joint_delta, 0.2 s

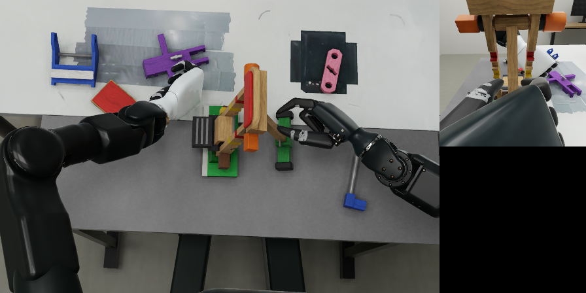R joints -56 -52 76 -2 41 -7 -12, 452 -76 158, 0 99 -12, 100 0 -2, 23, tips -12 73 196, -5 114 195, -15 81 136, -37 91 130, -58 103 126. L joints -81 34 -117 15 58 13 -6, 566 133 26, 45 25 -86, 32 -94 -11, 20, tips 18 62 194, 27 136 187, 33 95 136, 54 101 128, 77 112 122. Camera 129 26 1140, 26 1 -96, 3 -100 0

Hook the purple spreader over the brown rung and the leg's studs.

R500500500500500500500507t500501500i500500500 L509507521497507488497507t500501500i500500500
